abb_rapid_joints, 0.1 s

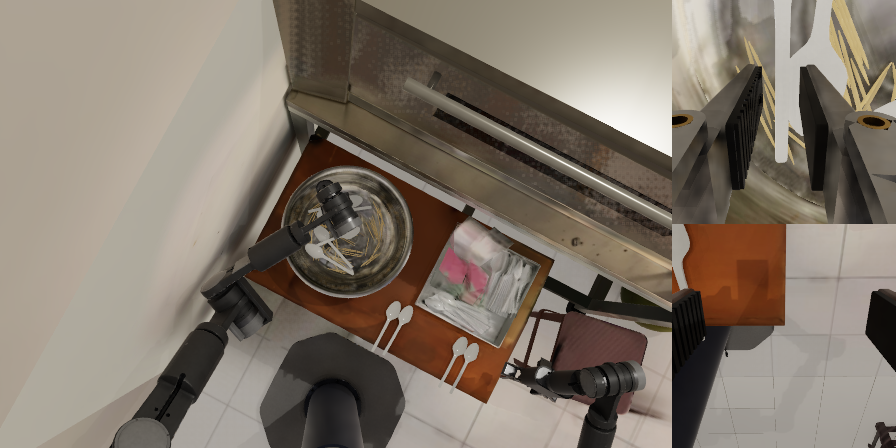R joints -45 71 64 -91 46 134 36, 422 -289 128, -21 0 -98, -1 -100 0, 72. L joints -130 -88 124 -71 -22 105 17, 599 328 37, 2 3 -100, -75 -66 -3, 18. Camera 453 240 1517, 8 3 -100, 46 -89 1
T_ROB_R: MoveAbsJ [-44.9,71.2,64.0,-91.0,46.5,133.6,35.7], vmax, fine, tool0;
T_ROB_R: g_MoveTo 72.4;
T_ROB_L: MoveAbsJ [-130.4,-87.7,123.9,-71.5,-21.7,104.7,16.7], vmax, fine, tool0;
T_ROB_L: g_MoveTo 18.3;

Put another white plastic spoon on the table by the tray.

T_ROB_R: g_MoveTo 74.6;
T_ROB_L: MoveAbsJ [-129.9,-87.7,124.3,-70.7,-21.4,103.7,17.0], vmax, fine, tool0;
T_ROB_L: g_MoveTo 18.8;
